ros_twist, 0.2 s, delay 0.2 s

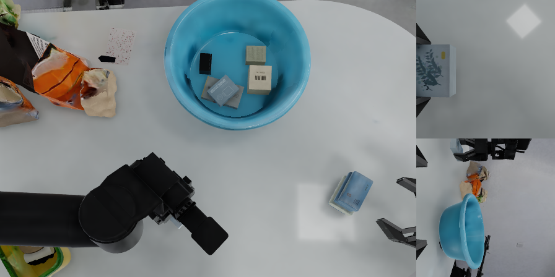R 279 -325 129, 50 87 0, 87 -50 0, 85. L 256 94 65, 0 0 -100, -75 66 0, 56. Camera 156 17 848, 30 2 -95, 5 -100 0

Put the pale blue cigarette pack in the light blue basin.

right_twist: {linear: {x: 0.000, y: 0.000, z: 0.000}, angular: {x: 0.00, y: 0.00, z: 0.00}}
right_gripper: {position: 0.086}
left_twist: {linear: {x: 0.244, y: -0.086, z: 0.120}, angular: {x: 0.02, y: -0.17, z: 0.02}}
left_gripper: {position: 0.052}
